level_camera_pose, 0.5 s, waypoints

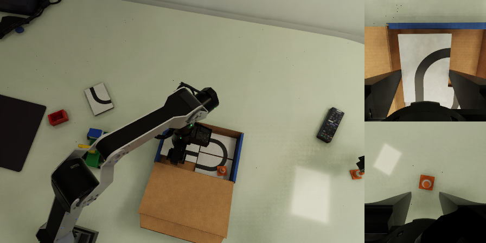R 551 703 117, 6 99 -16, -96 2 -27, 44. L -9 694 179, -3 99 -13, 25 13 96, 72. Camera 771, -1 94 35, 100 1 0
R638676279506599484404502473044 L498673295497599487525513596072

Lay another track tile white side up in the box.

R638688277505598483403501474046 L497686295497599486525515596055
